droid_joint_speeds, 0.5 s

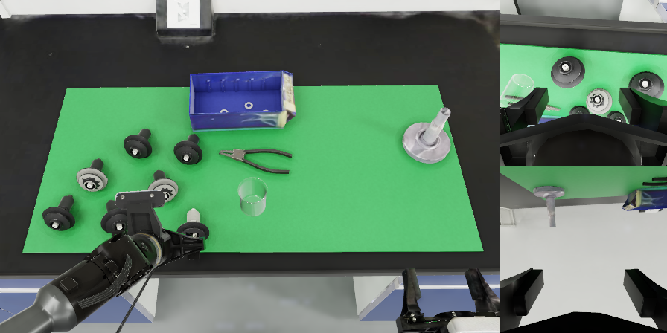R joints 1 0 0 6 12 -2, 182 -293 177, 100 2 -10, -2 100 5, 85. L joints -39 78 -45 21 41 -55, 262 154 123, 46 -5 -89, -3 100 -7, 85. Camera -2 -5 849, 50 1 -87, 0 -100 -1

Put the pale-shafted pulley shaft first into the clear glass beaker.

[0.00, 0.00, 0.00, 0.00, 0.00, 0.00, 0.00, -0.10, 0.24, -0.16, 0.03, 0.06, -0.16, 0.00]
